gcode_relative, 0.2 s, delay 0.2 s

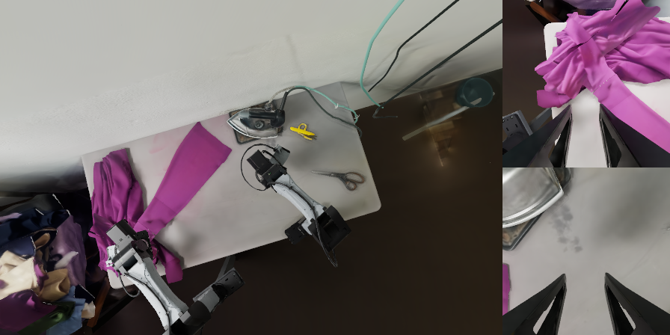R 280 -246 79, 17 -24 -96, -90 -44 -5, 55. L 325 317 193, 9 31 -95, 94 -35 -2, 40. Camera 228 -102 1236, 9 -7 -99, -59 -80 0

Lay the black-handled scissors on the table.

T1 G91 G1 X-18.1 Y-22.6 Z-0.8 A0.7 B0.1 C-8.0 S55.6
T2 G91 G1 X0.0 Y0.0 Z0.0 A-0.2 B0.5 C-0.2 S40.2
